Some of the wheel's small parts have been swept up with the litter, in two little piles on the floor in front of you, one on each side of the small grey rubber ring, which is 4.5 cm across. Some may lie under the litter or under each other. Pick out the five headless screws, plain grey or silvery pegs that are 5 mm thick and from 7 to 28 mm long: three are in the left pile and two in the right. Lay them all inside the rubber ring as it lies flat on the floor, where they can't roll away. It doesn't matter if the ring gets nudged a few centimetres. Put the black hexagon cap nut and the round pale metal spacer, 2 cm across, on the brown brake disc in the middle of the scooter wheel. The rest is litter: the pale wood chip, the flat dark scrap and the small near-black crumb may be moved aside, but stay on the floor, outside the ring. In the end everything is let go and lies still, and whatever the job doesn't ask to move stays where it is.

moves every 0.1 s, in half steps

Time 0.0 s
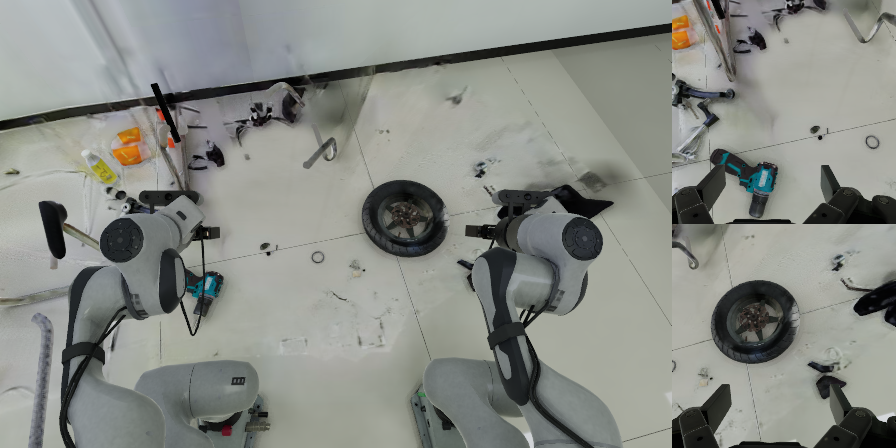C561 R600719366499587549600503497088e581674215 L419719364500587550600499501088e435676211

R490510503496500500460
R478522505490500499460
R457542509486502500460
R439556516484502500460
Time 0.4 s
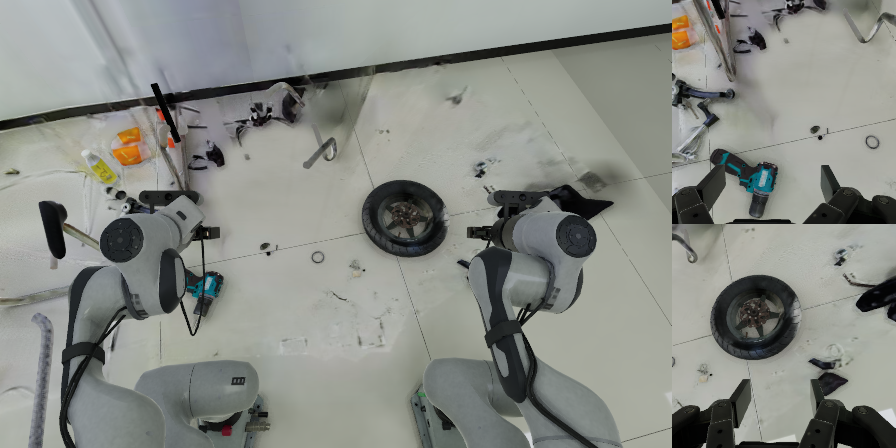C561 R598722366500589546600502497052e581673216 L419719364500587550600499501088e435676211

R446548517488504501474
R440550520490504503483
R436554524492504503493
R429560525490504503500
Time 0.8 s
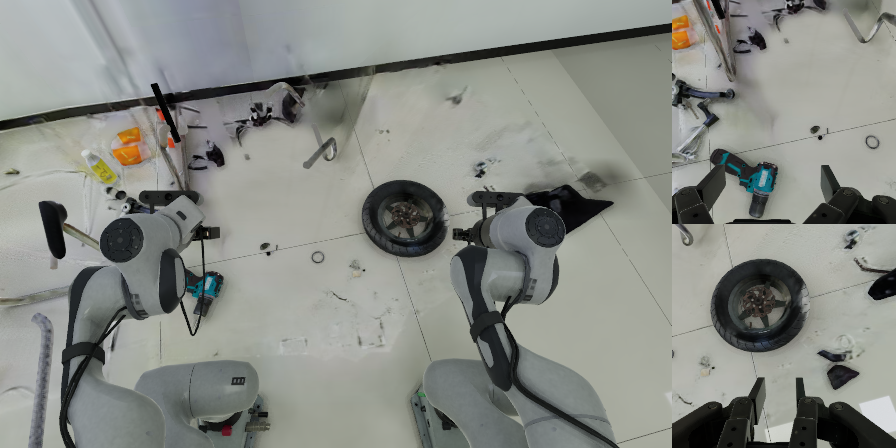C561 R590730367500591541600501497031e582669220 L419719364500587550600499501088e435676211

R421566526490504503500
R419570526490504503500
R419570526491504505500
R438552522493504505500
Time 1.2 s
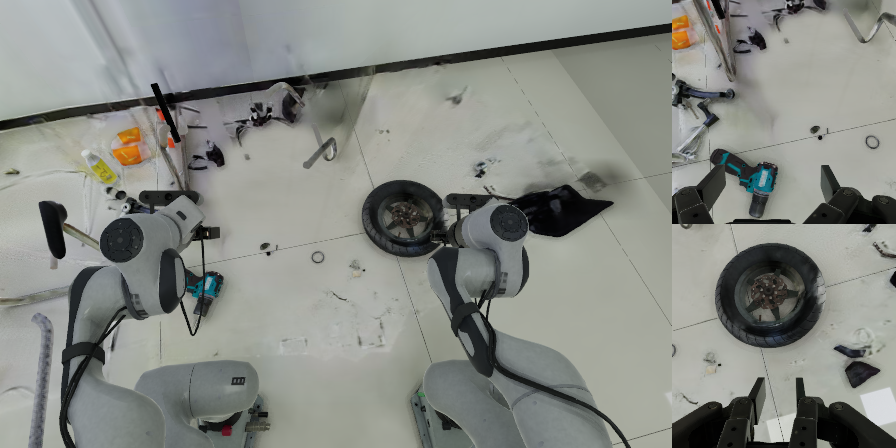C561 R580740370501593536600500497031e582663226 L419719364500587550600499501088e435676211

R438552522493504505500
R436554522493506505500
R426562523493506505500
R438550520494504503500
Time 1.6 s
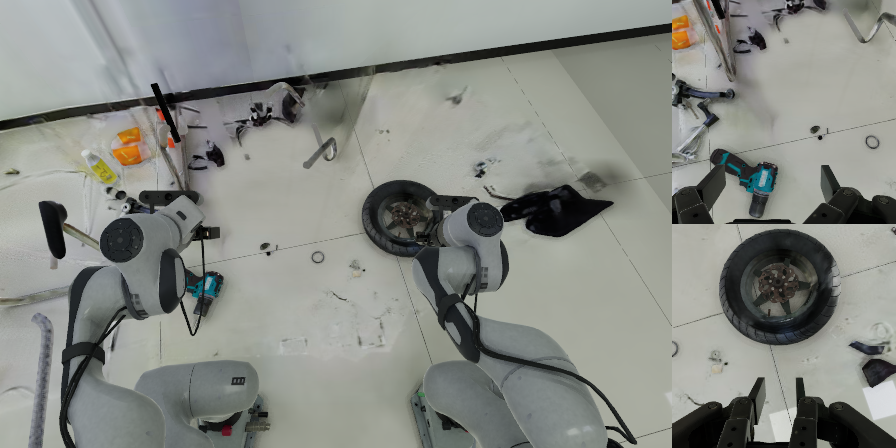C561 R572748372501595532600500496031e582658234 L419719364500587550600499501088e435676211

R434554520492504503500
R432556522493504505500
R423562526493506505500
R436548522493504505500
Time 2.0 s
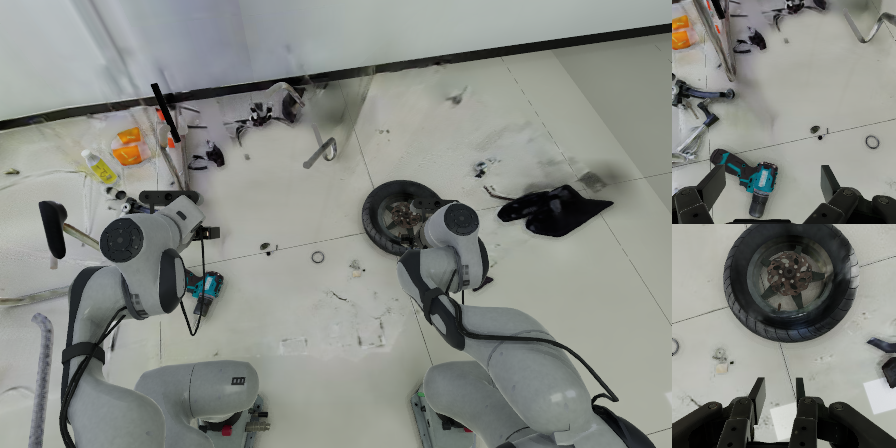C561 R565756373501595530600500496031e582654241 L419719364500587550600499501088e435676211

R432550524491504505500
R427552527491504505500
R419558530491506505500
R431548527493506505500
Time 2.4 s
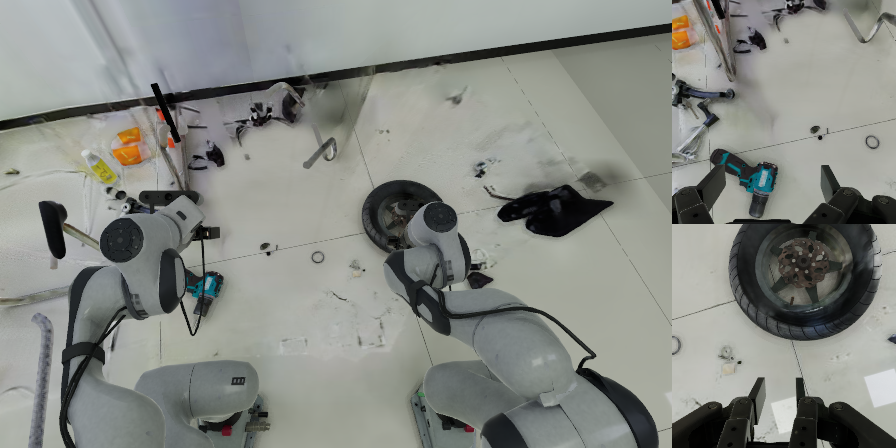C561 R557765375502597525600499496031e580650253 L419719364500587550600499501088e435676211

R427552525491506505500
R427554527491506505500
R421560530491506505500
R437548528492504503500
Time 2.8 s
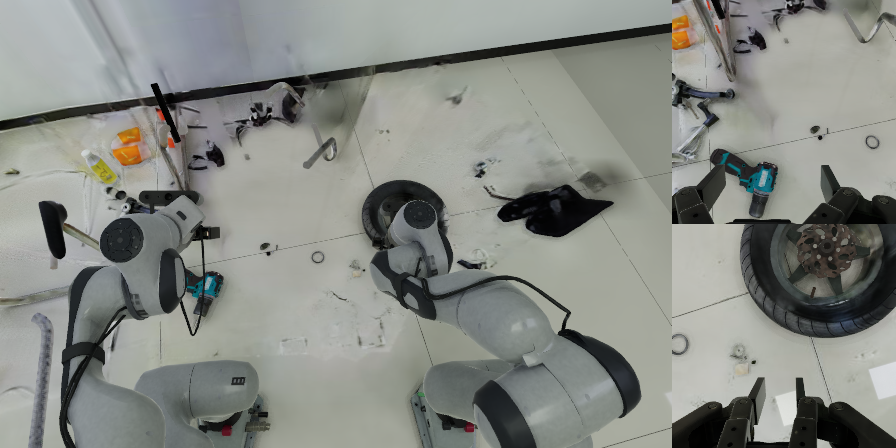C561 R547773376500598521600501495031e578647265 L419719364500587550600499501088e435676211

R437554530492504503500
R439556532492504501500
R434562534492504499500
R445550531494504501500
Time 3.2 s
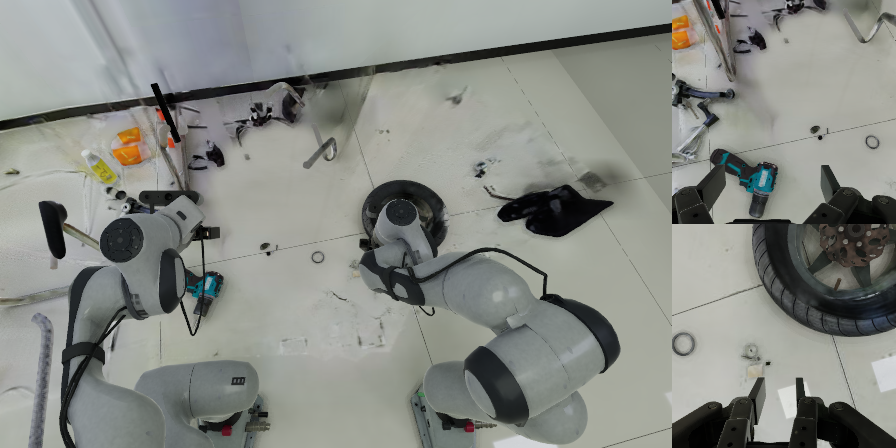C561 R539780378500599517600501494031e576647278 L419719364500587550600499501088e435676211

R441556531492504501500
R439560532492504501500
R437564532492504501500
R439570530490504503500
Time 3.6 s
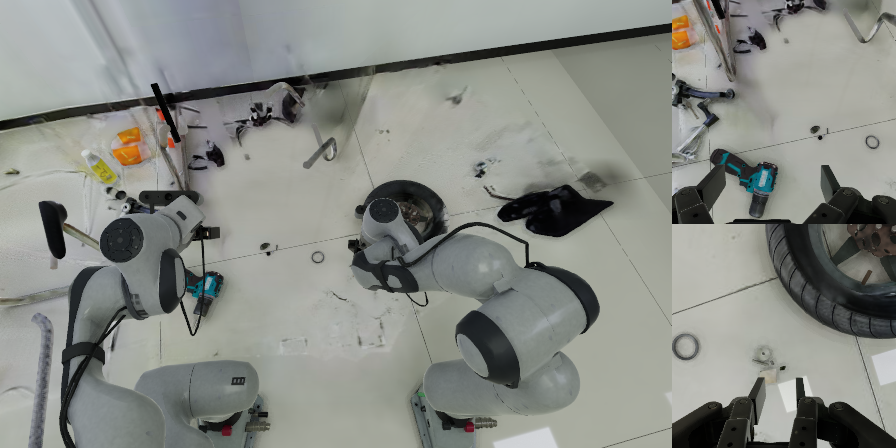C561 R531789380501599513600499494031e575649291 L419719364500587550600499501088e435676211

R447570527490504503500
R457564526490504503500
R468548522494504503500
R476540521494504503500
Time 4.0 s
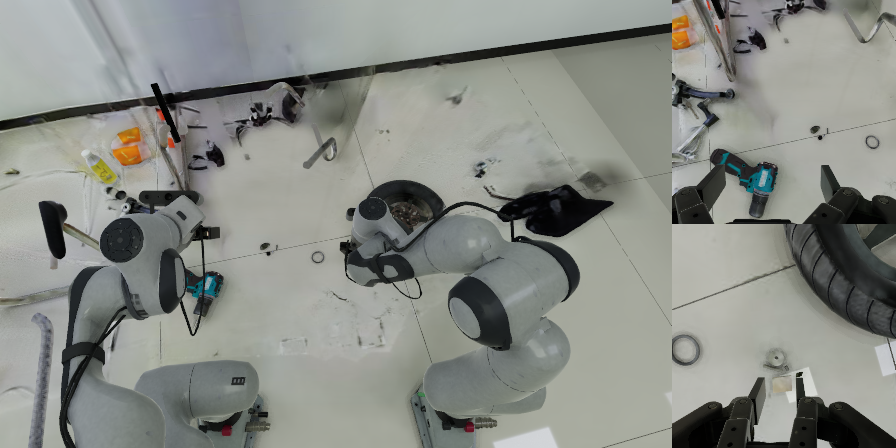C561 R526798381500600507600500493031e575652304 L419719364500587550600499501088e435676211

R486532518496504500500
R492528517496504500500
R494524515
R494522513496502500500
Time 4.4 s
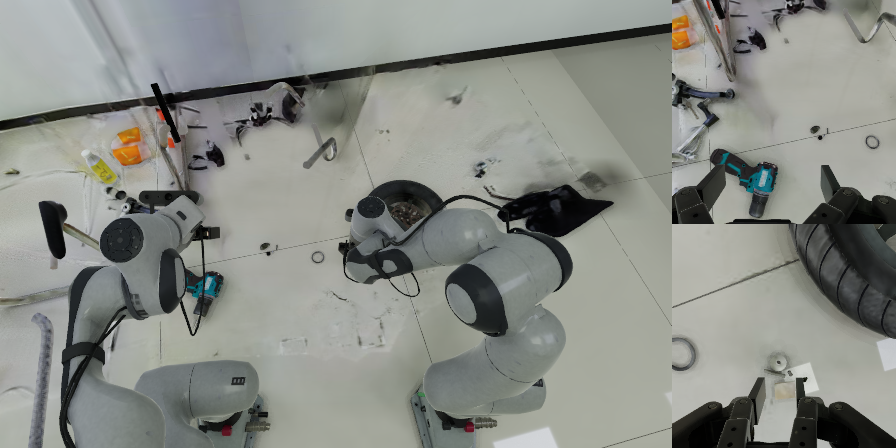C561 R525802382500600504600501492031e575654310 L419719364500587550600499501088e435676211

R494516513
R493516511496502499500
R495518511494502499500
R495518511492502499500
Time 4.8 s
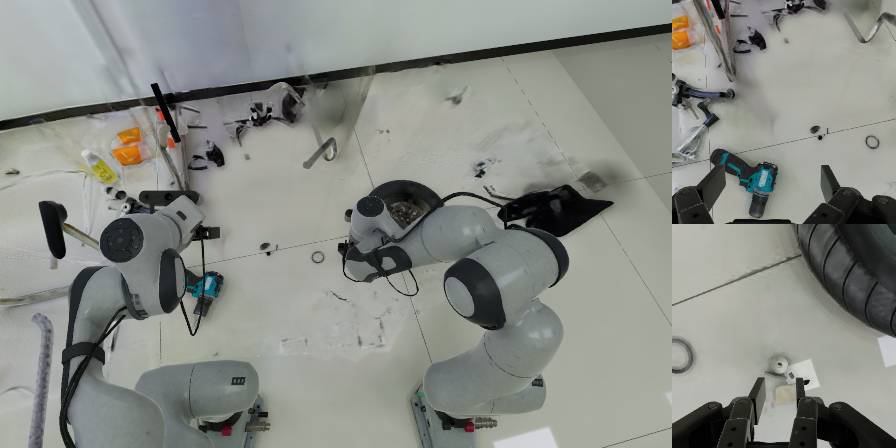C561 R525804382499600502600501492031e575656312 L419719364500587550600499501088e435676211

R497514510494502499500
R497508510
R497504508
R499502508
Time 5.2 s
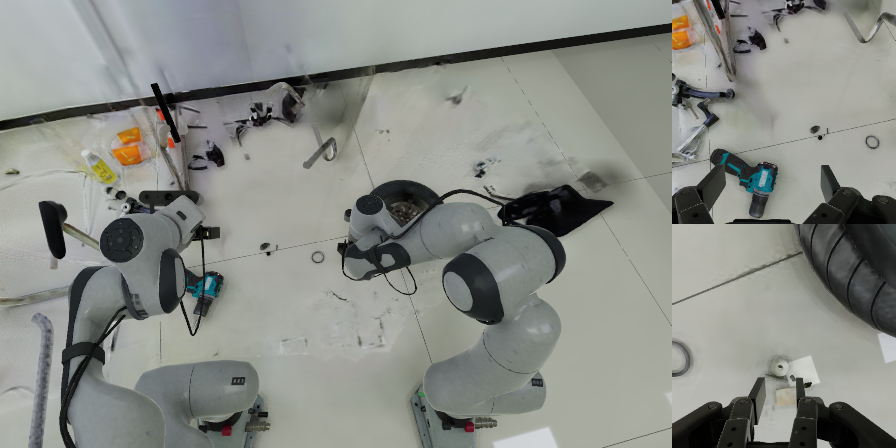C561 R525806382499600500600501491031e575657314 L419719364500587550600499501088e435676211

R499500508
R499500508
R499500506
R499500506
R501500506
R501500506
R501500506
R499500506
R499500506
R498510516
R497518525
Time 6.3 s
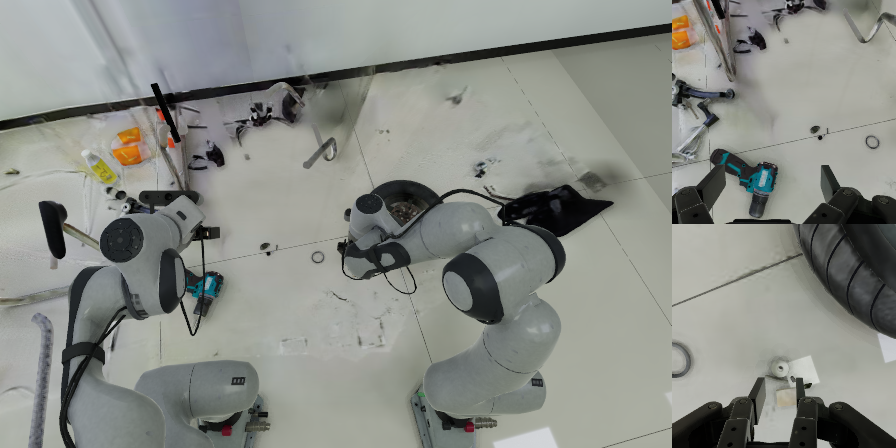C561 R525806383499600500600501491031e575657315 L419719364500587550600499501088e435676211

R497524527
R497528523
R494530515
R493528511
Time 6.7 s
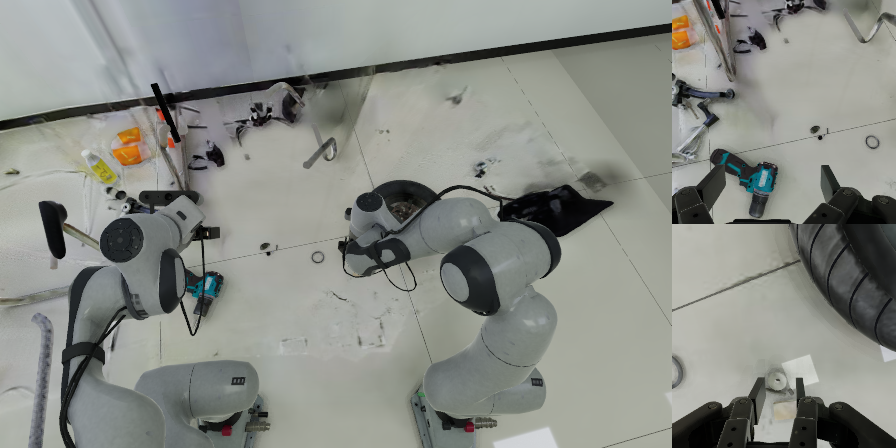C561 R525809385500600499600500492031e575659319 L419719364500587550600499501088e435676211

R491520509
R491518509
R491518509
R491516509
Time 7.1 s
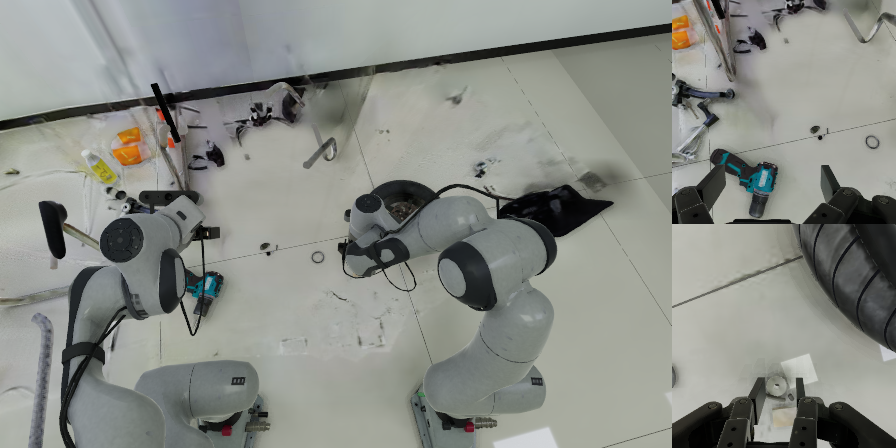C561 R525812385500600498600500492031e575661321 L419719364500587550600499501088e435676211

R493516509
R493512509
R493508509
R491504509
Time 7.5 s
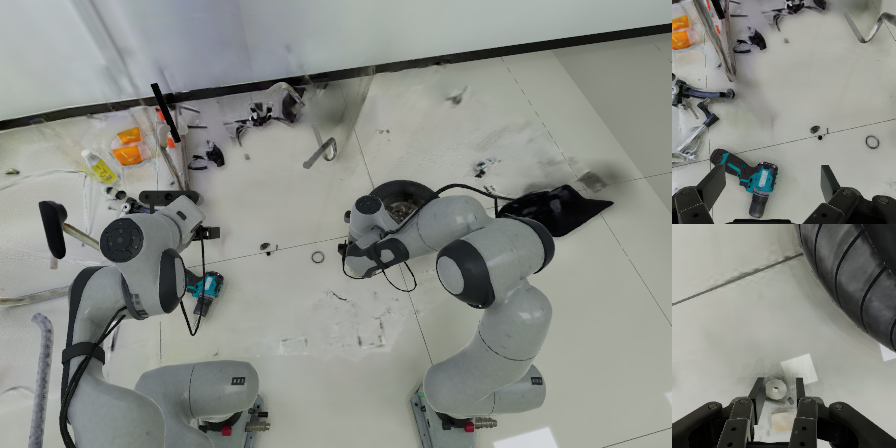C561 R525813385500600498600500492031e575661322 L419719364500587550600499501088e435676211

R491502509
R493502507
R495502507
R497502506
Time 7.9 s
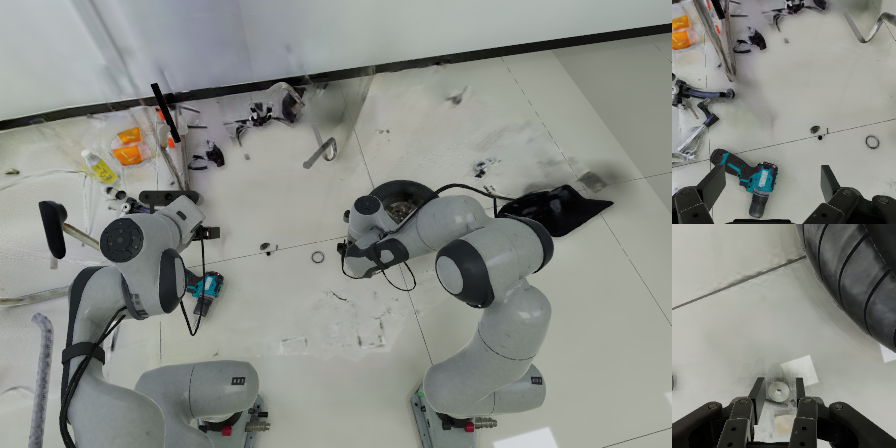C561 R525813386500600499600500491031e574661322 L419719364500587550600499501088e435676211

R497502504
R496502502
R496500502
hold
